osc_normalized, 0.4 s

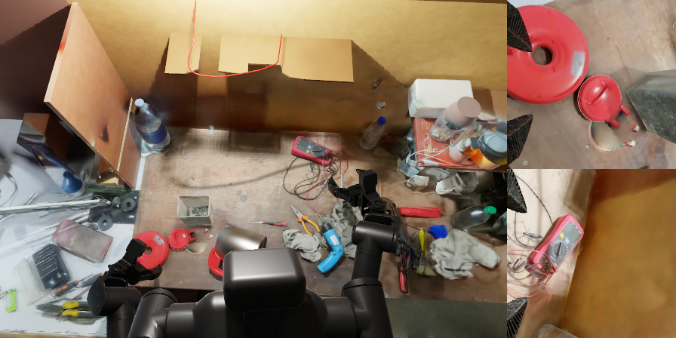R 486 -333 182, 79 22 -57, 26 -96 -1, 95. L 214 376 62, 35 -24 -91, -57 -82 0, 75. Camera 39 19 1462, 34 -2 -94, -4 -100 1

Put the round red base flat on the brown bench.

[0.000, 0.000, 0.000, 0.000, 0.000, 0.000, -1.00, 0.019, -0.019, -0.067, 0.001, -0.004, -0.001, -0.56]
